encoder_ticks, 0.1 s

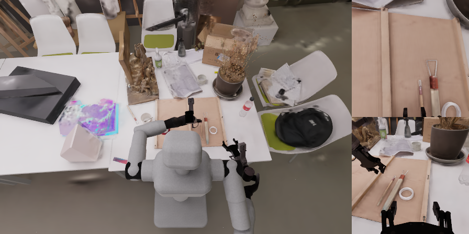R joints -66 9 34 -126 29 -6 33, 249 -336 162, 93 23 -29, 23 -97 -3, 71. L joints -60 5 83 -76 -131 12 65, 446 -129 81, 33 -27 -90, -2 -96 28, 27. Camera -181 23 1357, 47 0 -88, -1 -100 -1
1292,2149,2433,613,2374,1980,2427,71,1360,2100,2996,1184,559,2189,2786,27

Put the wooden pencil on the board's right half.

1292,2149,2433,613,2374,1980,2427,71,1355,2196,2949,1135,547,2240,2806,25
